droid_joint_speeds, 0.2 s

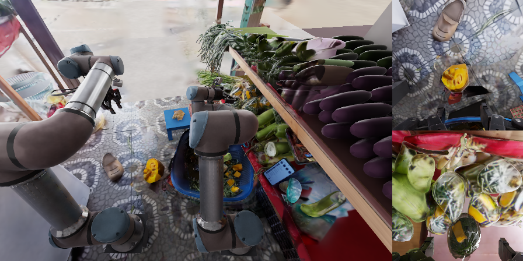R joints 97 -54 89 -168 -157 45, 720 -288 536, 37 -88 -28, 92 39 0, 88. L joints 96 -75 76 -79 -103 113, 533 387 551, -19 -25 -95, 95 -28 -12, 52. Camera -111 -40 1163, 64 -1 -77, 2 -100 3

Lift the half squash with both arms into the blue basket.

[0.45, 0.09, 0.11, 0.27, 0.51, 0.21, 0.00, 0.00, 0.00, 0.00, 0.00, 0.00, 0.00, 0.40]
